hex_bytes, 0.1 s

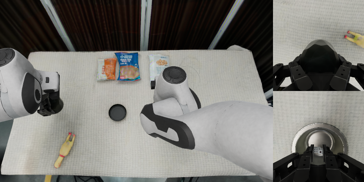R 111 825 258, -1 100 -4, 100 1 6, 19. L -335 745 272, 0 100 -1, 15 -1 -99, 67. Camera 883, 1 92 40, 100 -1 0

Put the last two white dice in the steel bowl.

7FE80281F800800800EE6800800800800800800606
